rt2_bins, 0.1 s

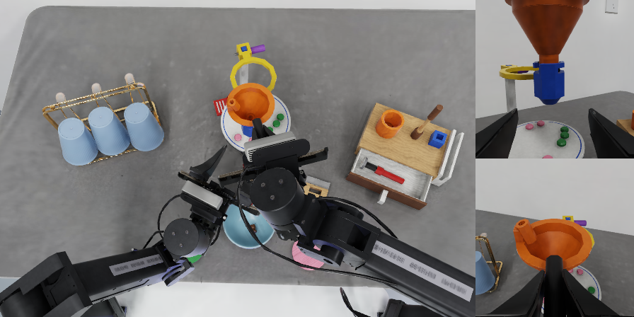R 293 -14 348, 91 26 -34, 27 -96 0, 15. L 295 28 236, 89 -43 16, -44 -90 -1, 58. Camera -2 2 976, 37 3 -93, 2 -100 -2

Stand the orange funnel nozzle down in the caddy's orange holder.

0 128 128 128 128 128 128 255 128 128 128 128 128 128 92
